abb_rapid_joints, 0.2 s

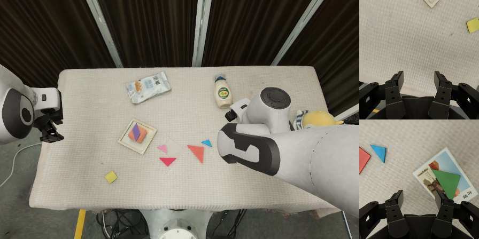R joints 4 5 -2 -150 1 155 -76, 432 -236 77, 0 1 -100, 53 -85 -1, 54. L joints 28 -5 -10 -143 -2 139 47, 437 395 169, 0 0 -100, -95 -30 0, 51. Camera 173 -24 850, 41 2 -91, 2 -100 -1
T_ROB_R: MoveAbsJ [3.6,4.6,-1.5,-150.5,1.2,155.1,-76.2], vmax, fine, tool0;
T_ROB_R: g_MoveTo 53.6;
T_ROB_L: MoveAbsJ [27.9,-4.5,-9.7,-143.4,-1.5,139.0,47.2], vmax, fine, tool0;
T_ROB_L: g_MoveTo 51.2;

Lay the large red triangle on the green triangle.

T_ROB_R: MoveAbsJ [6.4,3.4,0.2,-151.7,-0.2,155.2,-66.9], vmax, fine, tool0;
T_ROB_R: g_MoveTo 53.3;
